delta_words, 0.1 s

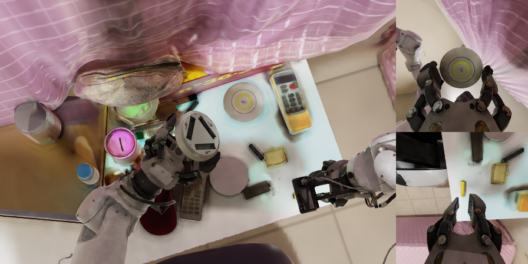R 252 1243 138, -42 90 -10, -23 0 97, 21. L -2 1025 208, 70 -45 55, -71 -41 57, 93. Camera 1288, 0 98 21, 100 0 0

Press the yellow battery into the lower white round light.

R right 3 down 4 ccw 1 tipright 1 open 1 L right 0 close 40
